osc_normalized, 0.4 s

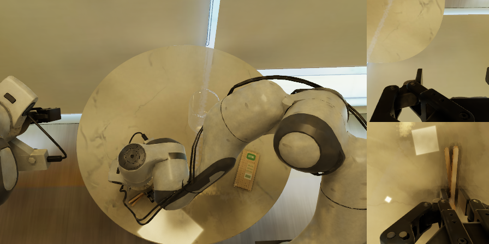R 254 140 14, 0 0 -100, -82 -57 0, 22. L 354 365 411, 52 0 -85, -1 100 0, 87. Camera -10 29 1117, 42 -2 -91, -4 -100 0

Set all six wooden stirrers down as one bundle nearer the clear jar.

[0.000, 0.000, -0.028, 0.000, 0.000, 0.000, 0.53, 0.000, 0.000, 0.000, 0.000, 0.000, 0.000, -1.00]
